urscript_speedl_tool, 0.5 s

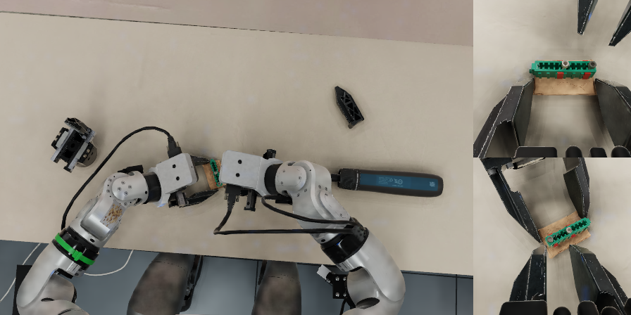R -11 969 150, -68 72 11, 15 0 99, 18. L -50 1001 161, 81 53 24, 30 -2 -95, 50. Camera 1010, 0 98 19, 100 0 0

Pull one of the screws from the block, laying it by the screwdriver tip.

speedl(in_tool([-0.001, -0.001, 0.002, 0.00, 0.00, 0.00]), a=5) # right
rq_move(200) # right
speedl(in_tool([0.000, 0.000, 0.000, 0.00, 0.00, 0.00]), a=5) # left
rq_move(233) # left
